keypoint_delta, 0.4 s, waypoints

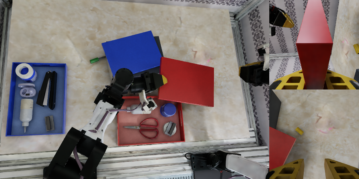R 511 579 226, -19 81 55, 95 1 32, 24. L 233 662 184, 98 8 19, -8 100 1, 13. Camera 860, 18 96 22, 98 -19 0

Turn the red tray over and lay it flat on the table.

R500503492503504497511501500 L529513508502501478502527479
